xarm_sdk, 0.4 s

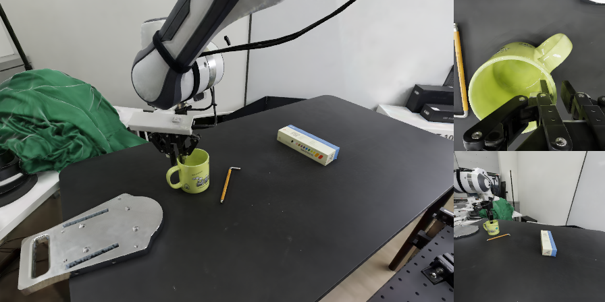R 648 199 75, 0 -1 -100, 64 77 -1, 21. Camera 127 380 471, 69 -46 -56, -54 -84 2
arm.set_servo_cartesian([648.3, 198.8, 75.1, -179.6, 0.4, 140.0])
arm.set_gripper_position(202)

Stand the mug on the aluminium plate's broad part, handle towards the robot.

arm.set_servo_cartesian([645.8, 198.8, 76.4, -180.1, 0.2, 140.4])
arm.set_gripper_position(0)
